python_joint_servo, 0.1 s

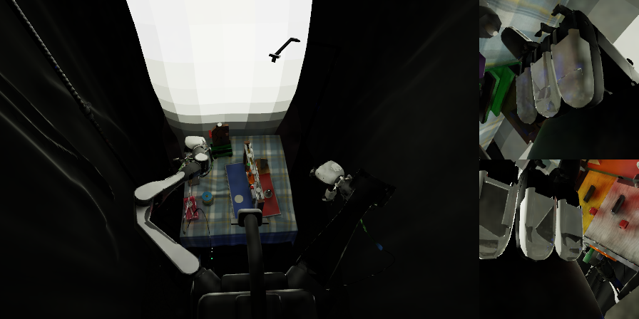R joints -95 -23 50 9 72 -40, 362 -324 124, -6 46 -89, -94 -33 -11, 86, tips 37 131 72, 41 19 87, 26 79 3, 39 82 -12, 57 74 -22. L joints 22 -79 85 77 47 -24, 567 207 41, 4 -15 -99, 97 26 0, 42, tips 22 -107 82, 23 -43 87, 19 -76 14, 35 -76 4, 52 -75 -7. Camera -126 46 1162, 52 -3 -85, -4 -100 1
right.servo_j([-1.664, -0.400, 0.876, 0.153, 1.264, -0.706])
right.gripper.move(0.086)
right.move_thumb(0.037, 0.131, 0.072)
right.move_index(0.041, 0.019, 0.087)
right.move_middle(0.026, 0.079, 0.003)
right.move_ring(0.039, 0.082, -0.012)
right.move_little(0.057, 0.074, -0.022)
left.servo_j([0.387, -1.373, 1.475, 1.345, 0.818, -0.418])
left.gripper.move(0.042)
left.move_thumb(0.022, -0.107, 0.082)
left.move_index(0.023, -0.043, 0.087)
left.move_middle(0.019, -0.076, 0.014)
left.move_ring(0.035, -0.076, 0.004)
left.move_little(0.052, -0.075, -0.007)

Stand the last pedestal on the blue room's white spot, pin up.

right.gripper.move(0.088)
left.servo_j([0.433, -1.346, 1.511, 1.390, 0.718, -0.551])
left.gripper.move(0.048)
left.move_index(0.023, -0.044, 0.087)
